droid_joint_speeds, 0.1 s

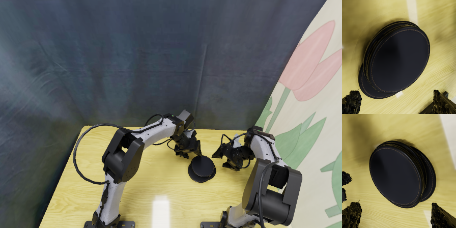R joints -22 87 57 -62 -34 2, 262 -233 97, 20 53 -83, -36 -75 -56, 68. L joints -39 119 94 -51 32 -31, 292 -118 86, -18 -53 -83, -16 -81 56, 69. Camera -116 -5 816, 68 -1 -74, 0 -100 1

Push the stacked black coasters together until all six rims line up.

[-0.10, -0.08, -0.21, 0.12, 0.07, 1.58, 0.18, 0.00, 0.11, 0.06, -0.02, 0.03, -1.09, 0.19]
